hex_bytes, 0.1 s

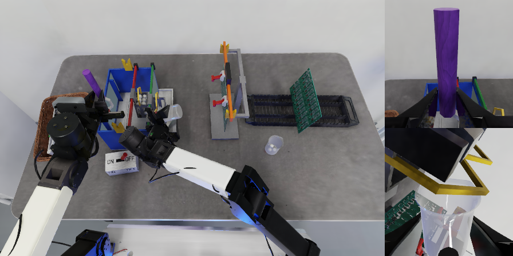R -85 676 423, 29 23 93, -37 -87 33, 48. L -266 525 389, 0 18 98, 100 0 0, 18. Camera 870, -2 88 48, 100 2 0

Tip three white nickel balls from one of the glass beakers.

7DF7F680E8298488DCF60800800800800800800FF3
